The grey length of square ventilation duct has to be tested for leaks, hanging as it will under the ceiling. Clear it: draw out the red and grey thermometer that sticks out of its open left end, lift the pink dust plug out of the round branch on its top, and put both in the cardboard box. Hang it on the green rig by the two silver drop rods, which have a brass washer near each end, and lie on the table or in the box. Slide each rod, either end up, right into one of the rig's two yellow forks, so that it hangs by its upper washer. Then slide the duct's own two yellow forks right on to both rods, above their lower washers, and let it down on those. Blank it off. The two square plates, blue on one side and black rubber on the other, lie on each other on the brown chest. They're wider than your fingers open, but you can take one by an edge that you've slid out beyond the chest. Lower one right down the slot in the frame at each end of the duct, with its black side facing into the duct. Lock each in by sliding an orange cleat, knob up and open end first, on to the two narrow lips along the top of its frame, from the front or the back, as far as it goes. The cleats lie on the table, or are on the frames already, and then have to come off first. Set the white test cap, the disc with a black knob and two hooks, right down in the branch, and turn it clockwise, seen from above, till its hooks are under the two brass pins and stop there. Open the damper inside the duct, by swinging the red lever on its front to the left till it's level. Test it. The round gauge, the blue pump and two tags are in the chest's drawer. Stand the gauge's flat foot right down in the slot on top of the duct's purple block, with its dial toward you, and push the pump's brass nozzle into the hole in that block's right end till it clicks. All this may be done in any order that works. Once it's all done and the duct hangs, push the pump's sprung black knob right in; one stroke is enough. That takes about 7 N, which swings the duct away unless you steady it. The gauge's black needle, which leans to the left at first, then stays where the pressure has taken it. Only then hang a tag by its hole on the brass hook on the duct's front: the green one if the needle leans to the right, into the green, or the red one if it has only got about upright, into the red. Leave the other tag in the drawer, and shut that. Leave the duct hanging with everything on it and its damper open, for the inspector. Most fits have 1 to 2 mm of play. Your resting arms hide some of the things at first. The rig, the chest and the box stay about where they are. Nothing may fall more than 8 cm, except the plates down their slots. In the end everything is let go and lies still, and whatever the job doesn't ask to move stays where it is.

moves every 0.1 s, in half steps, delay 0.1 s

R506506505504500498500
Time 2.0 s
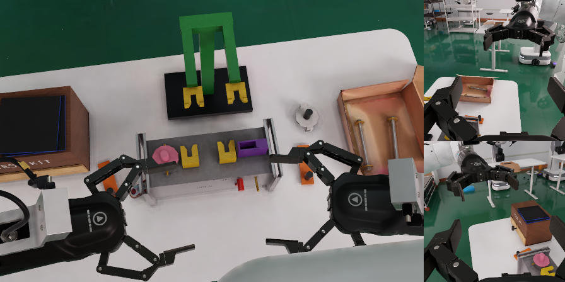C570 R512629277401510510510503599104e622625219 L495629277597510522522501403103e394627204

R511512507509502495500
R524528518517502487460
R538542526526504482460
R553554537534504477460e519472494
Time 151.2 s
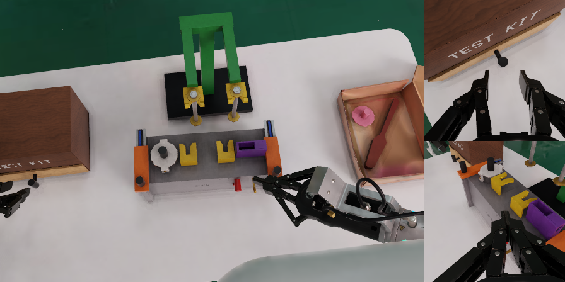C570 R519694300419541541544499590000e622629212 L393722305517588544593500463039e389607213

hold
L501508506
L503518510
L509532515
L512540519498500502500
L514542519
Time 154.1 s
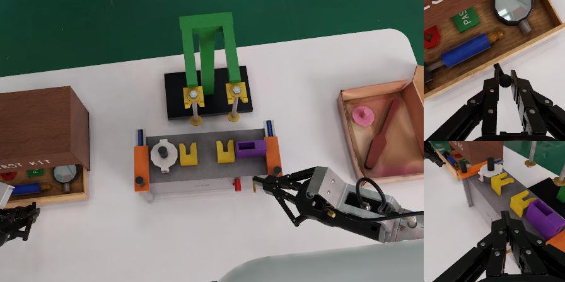C570 R519694300419541541544499590000e622629212 L398734293516588544593501464016e386609203

L506500428
L503500442
L501500462
L502500476
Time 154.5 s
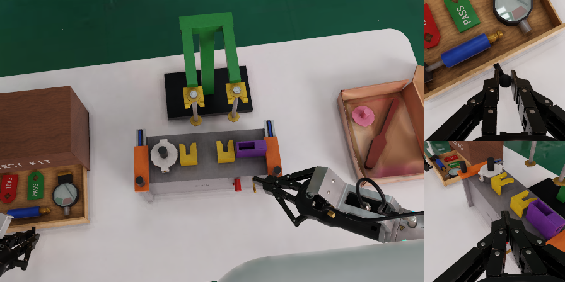C570 R519694300419541541544499590000e622629212 L399734280516588544593501463016e383604194

L501500490
hold
L500500500500500500521
L500500500500500500521
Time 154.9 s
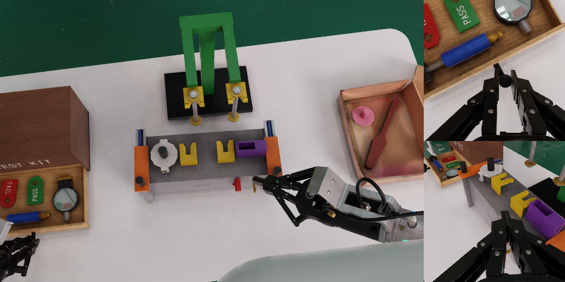C570 R519694300419541541544499590000e622629212 L400734278517588544593501463017e383603192

L500500500500500500517
hold
hold
hold
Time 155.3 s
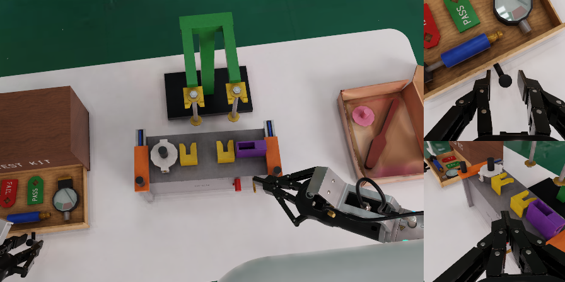C570 R519694300419541541544499590000e622629212 L400734278517588544593501463035e383603192

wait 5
L498488498
L498478496
L493460491
L491446489
L489452511494500495500
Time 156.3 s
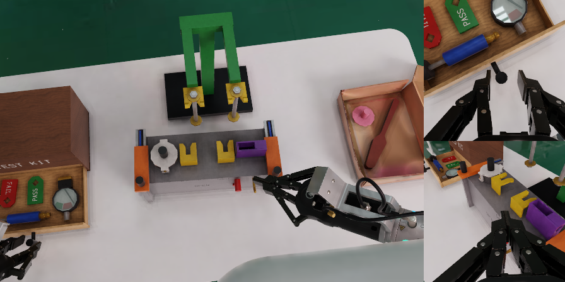C570 R519694300419541541544499590000e622629212 L400728276517589543593500463035e382600191

L491464533489498489500
L512472569487486491508
L530480585482476494508
L547486603484472503506
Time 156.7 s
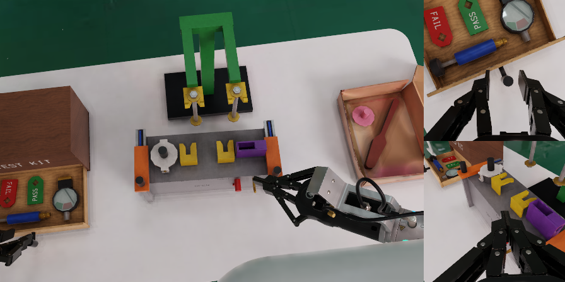C570 R519694300419541541544499590000e622629212 L399723283518593534597490476041e385601201

L554492611485466509500
L561500604489468513500
L563502600493470513500
L549510575493478511500
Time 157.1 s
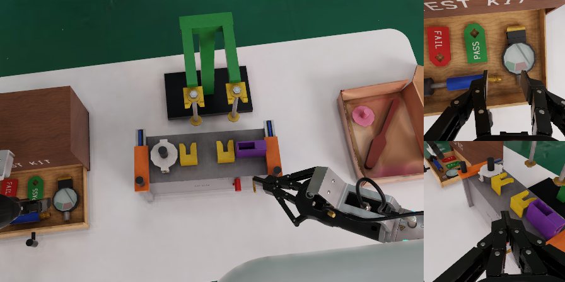C570 R519694300419541541544499590000e622629212 L405723299504596527600495504043e392603221

L543514558495484510500
L527518535497492506500
L518518520500500502500
L503512506
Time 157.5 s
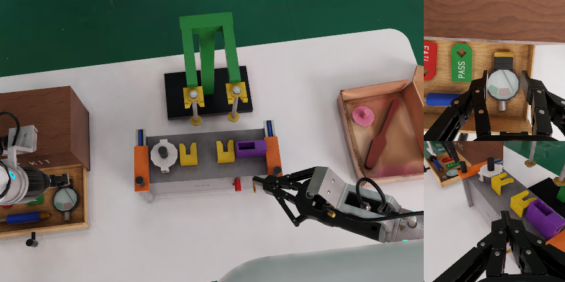C570 R519694300419541541544499590000e622629212 L412726309496597525599501515043e403605236

L500504502
hold
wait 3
L502510504
L499520506
